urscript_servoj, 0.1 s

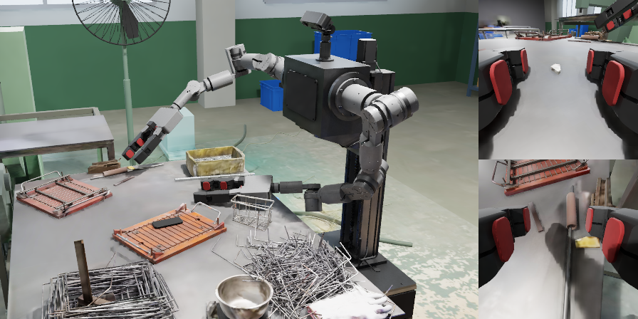R joints -63 7 48 -85 123 29 -38, 649 -535 74, 74 30 -60, 26 -95 -15, 106. L joints -68 -116 152 -50 139 49 -117, 435 -172 27, 87 -48 -10, -48 -87 -5, 106. Camera 949 1676 859, -32 -88 -34, -94 34 0
servoj([-1.0991, 0.1283, 0.8305, -1.4889, 2.1476, 0.5065, -0.6608]) # right
rq_move(0) # right
servoj([-1.1796, -2.0173, 2.6547, -0.8649, 2.4189, 0.8596, -2.0450]) # left
rq_move(0) # left

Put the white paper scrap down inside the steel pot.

servoj([-1.1851, -2.0159, 2.6658, -0.8526, 2.4047, 0.8718, -2.0444]) # left
